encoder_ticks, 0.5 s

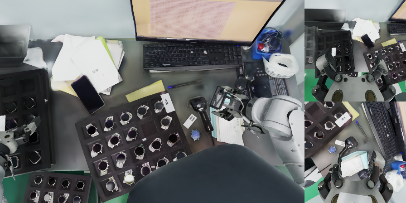R joints -105 -56 111 -131 -48 -39 69, 350 -284 157, 55 35 -76, 71 -67 20, 87. L joints 79 -54 -111 -124 38 -6 -75, 463 346 323, 79 -22 -57, -26 -96 0, 121. Camera 188 28 1002, 27 -10 -96, -33 -94 0
857,1406,3306,554,1499,1609,2834,87,2944,1434,784,636,2479,1981,1189,121

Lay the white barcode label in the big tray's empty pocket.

993,1589,3094,582,1532,1589,2874,63,2944,1434,784,636,2479,1981,1189,121
